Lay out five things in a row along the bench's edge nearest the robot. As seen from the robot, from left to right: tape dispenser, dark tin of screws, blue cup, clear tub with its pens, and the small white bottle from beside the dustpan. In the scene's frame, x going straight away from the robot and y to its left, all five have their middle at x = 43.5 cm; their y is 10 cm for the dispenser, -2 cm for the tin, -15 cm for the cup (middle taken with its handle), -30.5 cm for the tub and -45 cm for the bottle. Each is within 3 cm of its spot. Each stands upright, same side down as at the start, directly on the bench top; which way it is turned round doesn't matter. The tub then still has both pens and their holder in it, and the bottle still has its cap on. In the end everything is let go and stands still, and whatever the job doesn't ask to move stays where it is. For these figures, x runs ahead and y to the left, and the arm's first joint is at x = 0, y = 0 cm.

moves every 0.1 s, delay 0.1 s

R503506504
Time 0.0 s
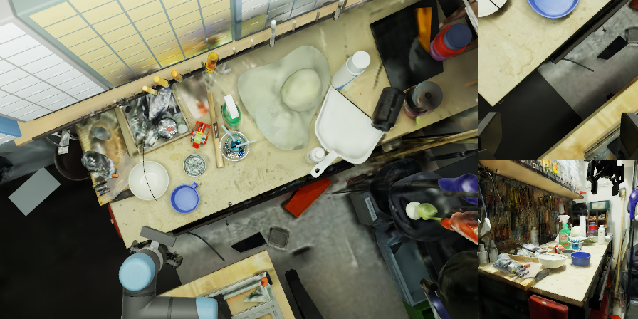C586 R445810202500600503594501467085

R505511507
R513527516500500501500
R518539523
R526554532500500503500
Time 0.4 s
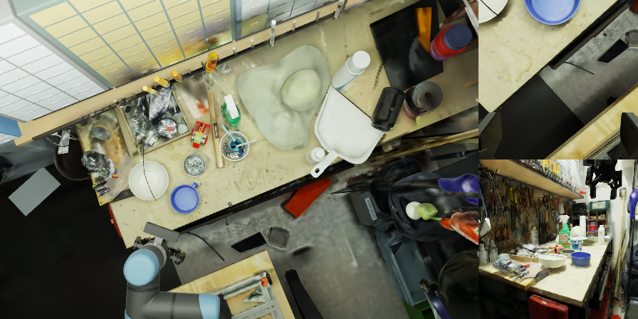C586 R447816206499600504594502467085

R528560536500500504500
R530565538499500505489
R530565537499500505489
R528566536499500504480
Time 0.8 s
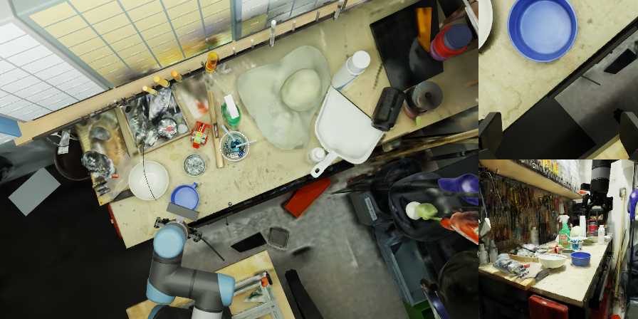C586 R457836219495600504594507467079

R526567534500500504490
R518565527500500503480
R513562520499500504489
R505546511499500502468
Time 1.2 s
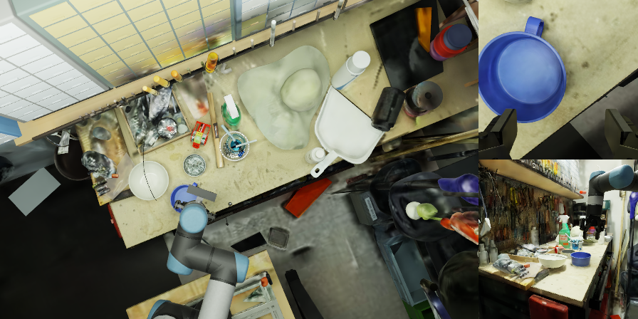C586 R465859231490599505594511467059

R502532506499500502478
R500515501500501500480
R500508499499500501495
R500503498
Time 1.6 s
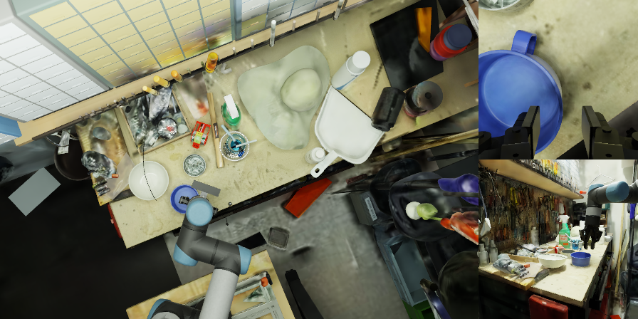C586 R466869234489599505593512467032

R499503498
R500503498
R500503498
R500502498
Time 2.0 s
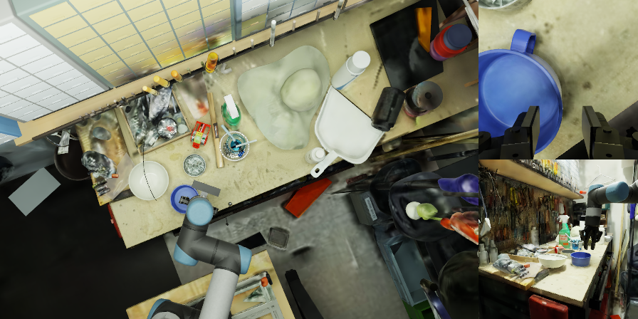C586 R466869234488599504594513467032

hold
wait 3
R499507500
R497514500
R496523501
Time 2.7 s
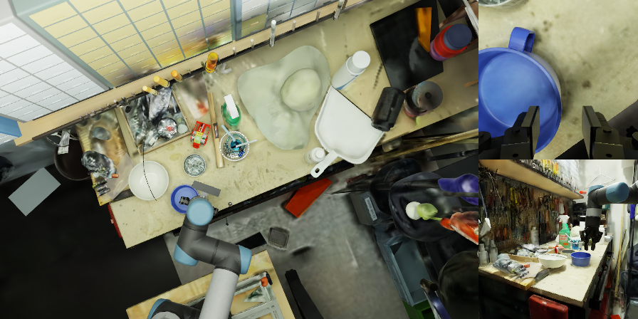C586 R466871233488599504594513467032

R496527501
R497524501
R497517501
R498508501
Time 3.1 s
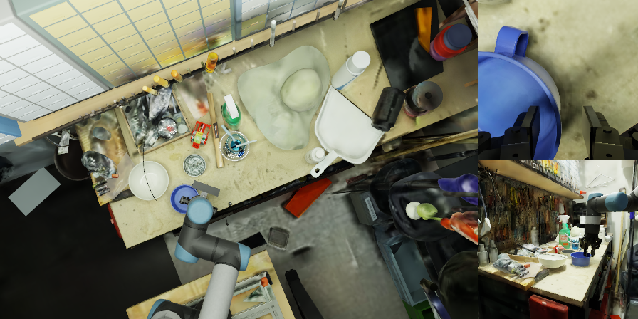C586 R465880234488599504594513467032

R498503501
R499500500500500500468
R499499500500500500468
R499499501500500500469
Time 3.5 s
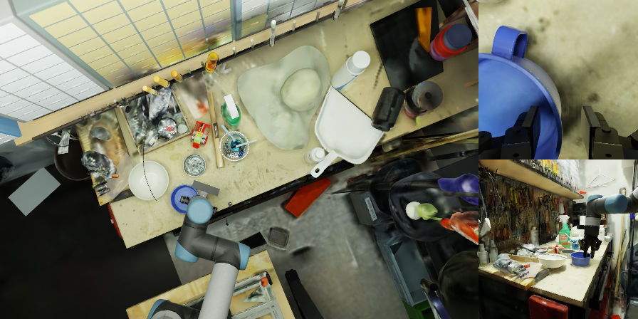C586 R465881234488599503594513467023

R499499501500500500485
R499496501501500500495
R500493500501500500495
R500486500500500500495
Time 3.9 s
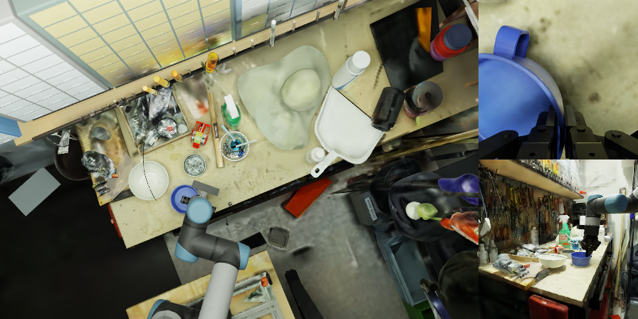C586 R465880234488599504594513467005

R500482500
R500482501
R500486501
R500492501
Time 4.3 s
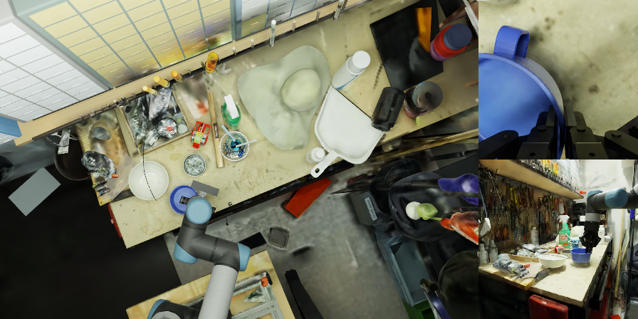C586 R465875234488599503593513467005

R500496501
R500498501
R500498501
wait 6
R505500500
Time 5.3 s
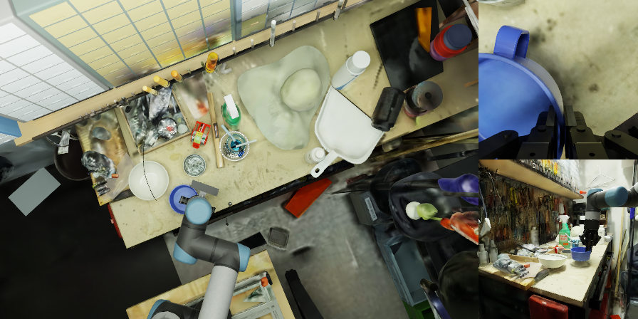C586 R465873234488599504594513467005

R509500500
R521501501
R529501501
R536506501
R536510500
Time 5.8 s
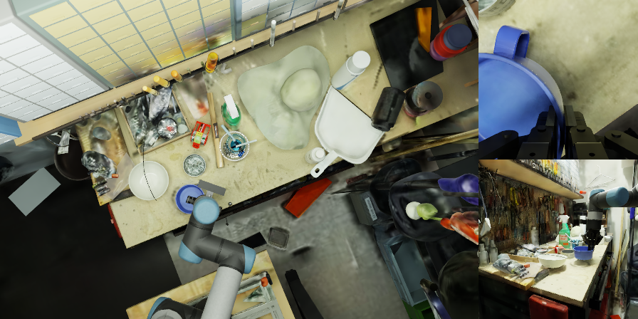C586 R474874234488599504594513467005

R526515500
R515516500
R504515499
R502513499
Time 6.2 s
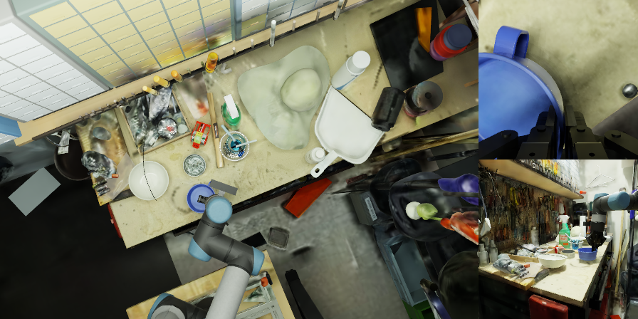C586 R480878235488599504594513467005

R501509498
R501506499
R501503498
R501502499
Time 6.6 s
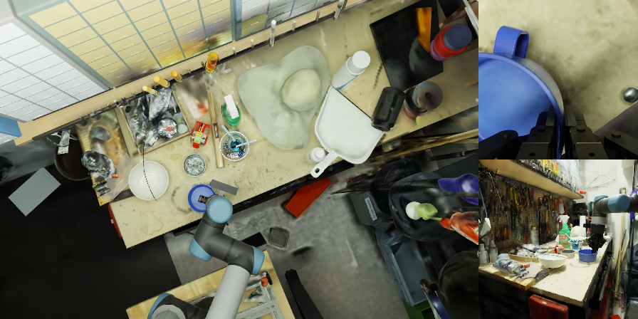C586 R480880235488599504594513467005

R501502499
R501502499
R501502499
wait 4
R500500500500500500523
R500500500500500500523
R501493500500500500523
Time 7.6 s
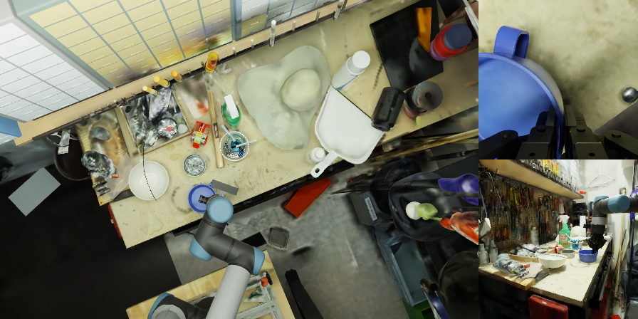C586 R480880234488599504594513467011

R501486499500500500511
R502475499
R502468500501498499500
R494465510501491497500
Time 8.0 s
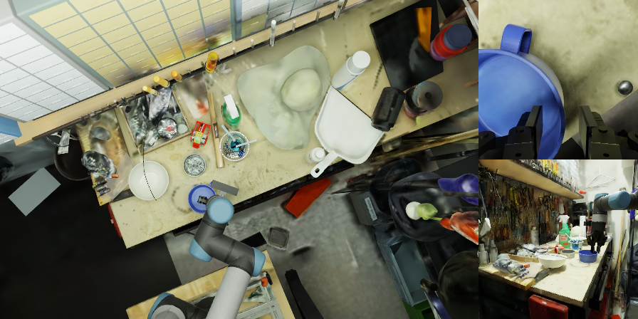C586 R481875234488599503594513467028

R485467519501483496500
R467478536500475495500
R457488546500471494500
R448498554500469494500
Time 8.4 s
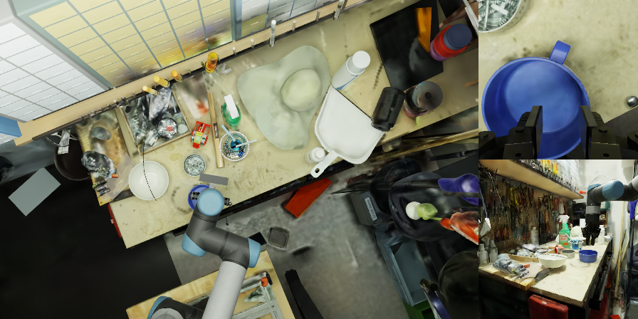C586 R472865244493600501599507493028

R448501555501469494500
R455510548501472494500
R461517542501474494500
R476520525500482496500
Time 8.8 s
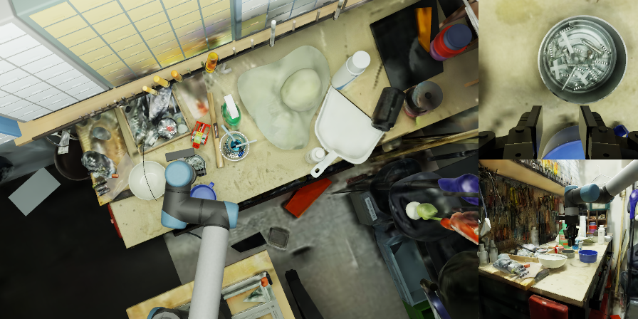C586 R456869262501600501596499528028

R485517516500488498500
R494509505500495499500
R496503503
R498498501
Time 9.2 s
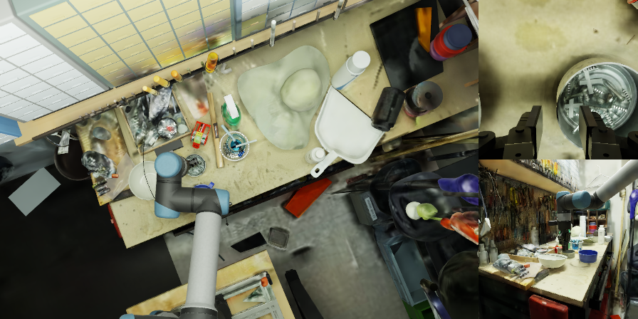C586 R453873265502600501593498538028

R498499501
R498499501
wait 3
R500505499
R500511499
R500518499
R501522499
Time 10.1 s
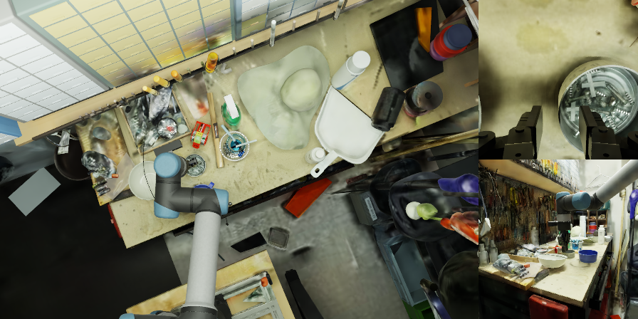C586 R452876266503600501592497538028

R501520498
R501517498
R501509499
R501505499
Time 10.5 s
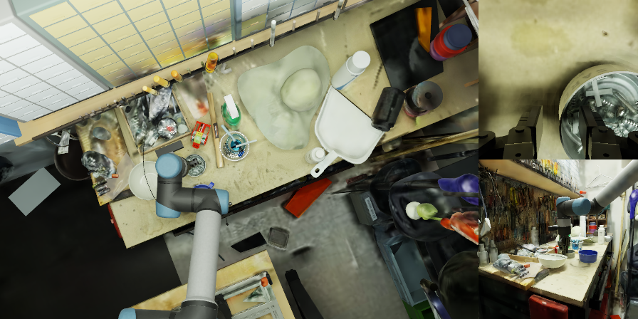C586 R452881265503600501592497538028

R501501499500500500472
R501501499500500500472
R501501499500500500474
R500500499500500500489
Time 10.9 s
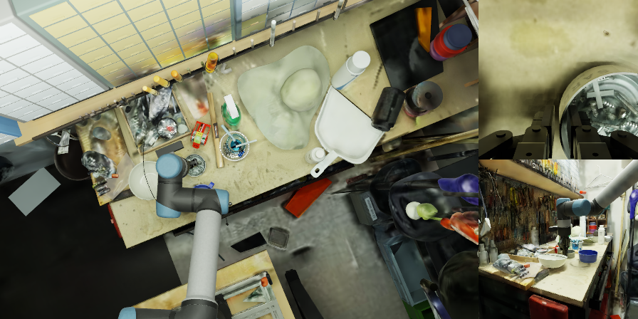C586 R452882265503600501592497538004

R500496499
R500491500
R500479500
R500468501
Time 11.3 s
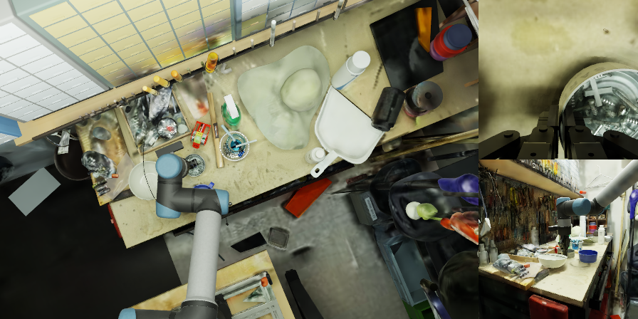C586 R452880265503600501592497538004

R500460501
R500459501
R500468501
R500478501
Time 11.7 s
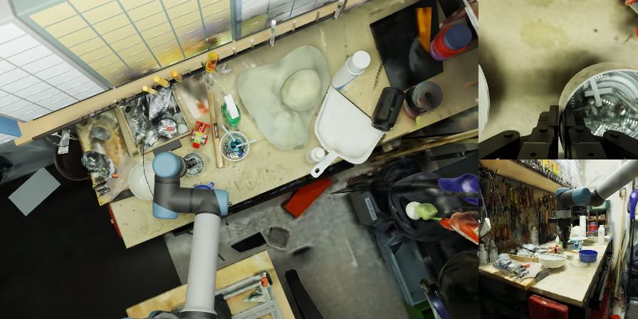C586 R452866265503600500592497538004

R500489501
R500493501
R500496501
R500497502
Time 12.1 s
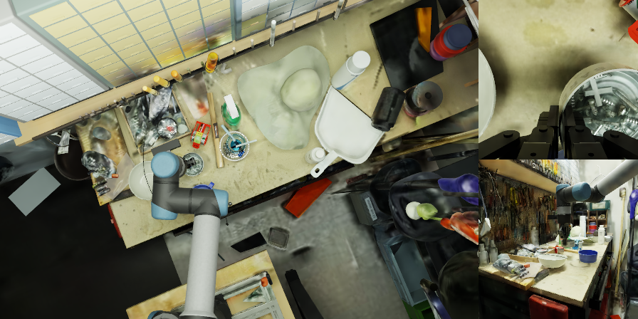C586 R452864265503600501592497538004

R500498501
hold
hold
hold
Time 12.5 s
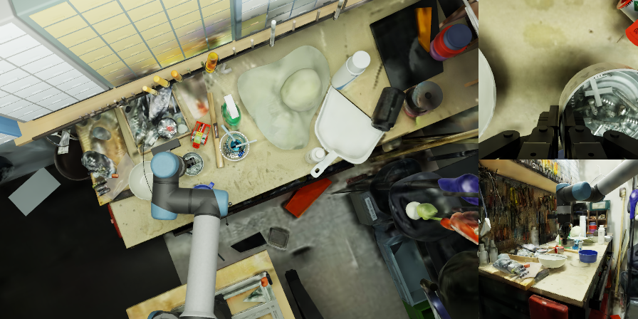C586 R452864265503600501592497538004

hold
R498500495
R495500490
R488500476
R482500465
R473500448
R468500440
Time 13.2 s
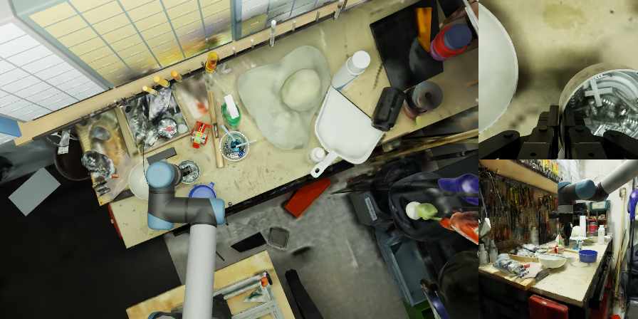C586 R448864256503600501592497538004

R465501433
R465501433
R471507444
R476512454
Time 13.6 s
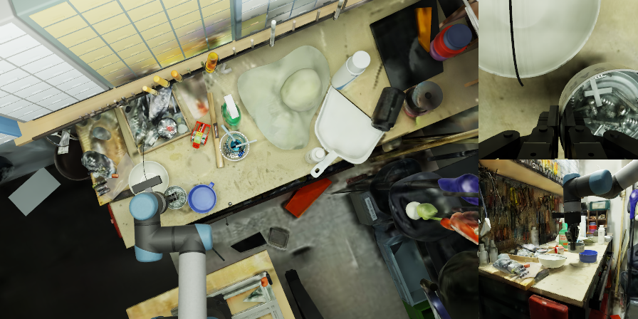C586 R436864233502600501592497538004

R486528473
R491539483
R497540494
R498533496
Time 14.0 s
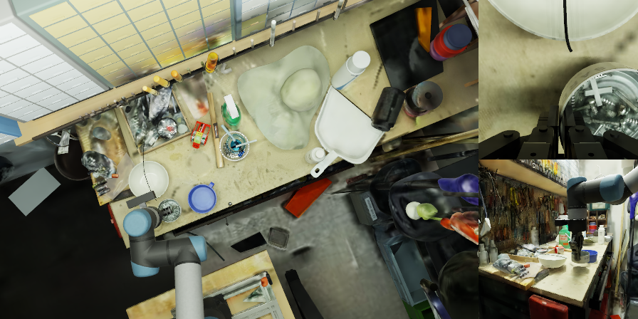C586 R431873224502600502592497538004

R500522498
R500517498
R500509499
R500505499
